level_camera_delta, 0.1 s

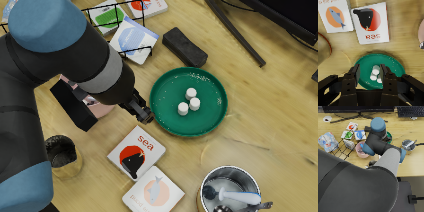R -34 554 277, 35 94 6, -61 17 78, 34. Camera 704, 0 89 46, 100 0 0

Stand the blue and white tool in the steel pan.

R446510552491466507499
